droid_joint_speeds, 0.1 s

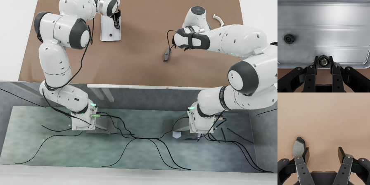R joints 3 -13 18 -150 7 138 36, 394 -249 64, 1 0 -100, -32 -95 0, 64. L joints -24 24 1 -108 0 133 -114, 600 198 17, 1 0 -100, 100 7 1, 29. Camera -230 24 1069, 29 0 -96, 3 -100 1

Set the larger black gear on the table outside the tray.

[0.00, 0.00, 0.00, 0.00, 0.00, 0.00, 0.00, 0.27, 0.00, 0.01, 0.00, 0.01, 0.00, -0.01, 0.00, 1.00]
